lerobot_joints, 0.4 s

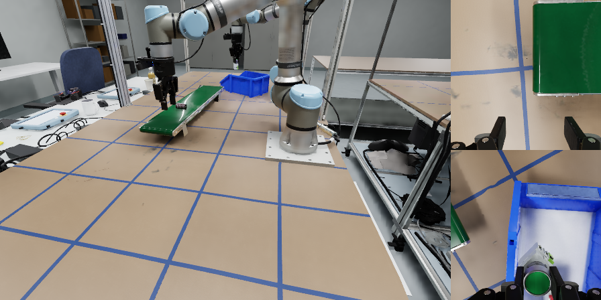R joints 58 -104 118 -105 -89 -4, 396 -456 226, 0 0 -100, -46 -89 0, 30. L joints -66 -95 -108 -67 91 28, 509 462 182, 0 0 -100, -6 -100 0, 64. Camera 128 1239 458, 17 -85 -49, -98 -20 0
{"right_j1.pos": 58.4, "right_j2.pos": -104.3, "right_j3.pos": 118.0, "right_j4.pos": -104.5, "right_j5.pos": -89.5, "right_j6.pos": -4.1, "right_grip.pos": 34, "left_j1.pos": -65.7, "left_j2.pos": -94.9, "left_j3.pos": -108.1, "left_j4.pos": -67.1, "left_j5.pos": 91.0, "left_j6.pos": 27.9, "left_grip.pos": 73}

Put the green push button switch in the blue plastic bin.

{"right_j1.pos": 48.1, "right_j2.pos": -112.4, "right_j3.pos": 126.2, "right_j4.pos": -104.3, "right_j5.pos": -89.7, "right_j6.pos": -10.2, "right_grip.pos": 0, "left_j1.pos": -65.7, "left_j2.pos": -94.9, "left_j3.pos": -108.1, "left_j4.pos": -67.1, "left_j5.pos": 91.0, "left_j6.pos": 27.9, "left_grip.pos": 73}
